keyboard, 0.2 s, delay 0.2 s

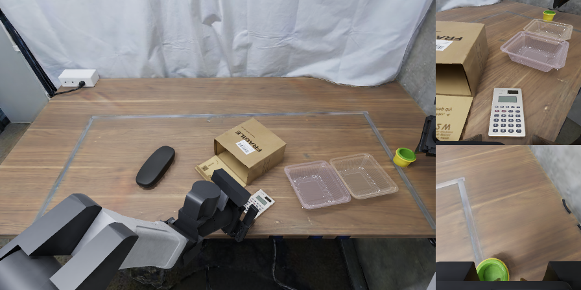R 592 573 504, 24 74 63, 94 -1 -34, 26. L 56 615 335, 70 42 58, 64 -1 -77, 68. Camera 638, -1 73 69, 100 1 0

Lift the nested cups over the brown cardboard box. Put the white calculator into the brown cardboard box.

R> f6 w1 x1 L> d2 f4 w1 x1
